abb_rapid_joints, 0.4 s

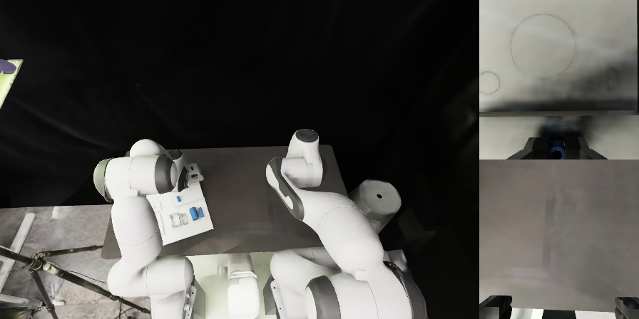R joints 0 -39 0 -159 -1 120 44, 331 -251 311, 1 -1 -100, 2 -100 1, 78. L joints 1 25 -3 -139 5 164 23, 481 227 35, 0 0 -100, 28 -96 0, 12. Camera -178 -7 1208, 57 -4 -82, -6 -100 1
T_ROB_R: MoveAbsJ [0.1,-38.8,-0.2,-158.6,-0.6,120.2,44.4], vmax, fine, tool0;
T_ROB_R: g_MoveTo 78.0;
T_ROB_L: MoveAbsJ [0.8,25.2,-2.9,-139.0,4.6,164.1,22.8], vmax, fine, tool0;
T_ROB_L: g_MoveTo 11.8;

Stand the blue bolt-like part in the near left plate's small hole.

T_ROB_L: MoveAbsJ [1.8,19.2,-3.9,-140.8,3.7,159.9,23.7], vmax, fine, tool0;
T_ROB_L: g_MoveTo 6.5;
